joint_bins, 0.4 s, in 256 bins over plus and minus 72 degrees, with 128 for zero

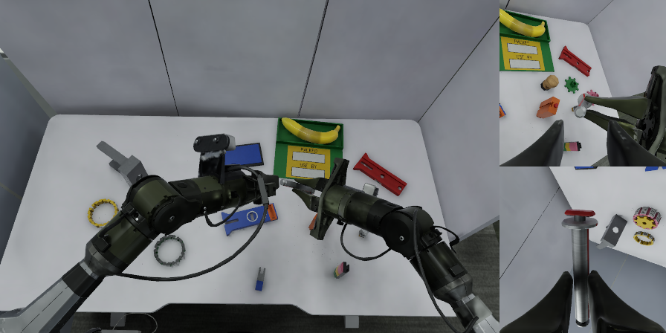R joints 29 73 -63 31 36 105, 302 -73 325, 53 63 -56, -83 27 -49, 11. L joints -41 80 -86 -16 47 -30, 282 -4 385, 44 -68 -59, -28 -73 63, 32. Camera 17 27 952, 46 0 -89, 3 -100 2

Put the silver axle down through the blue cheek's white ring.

128 128 128 128 128 128 0 128 128 128 128 128 128 81
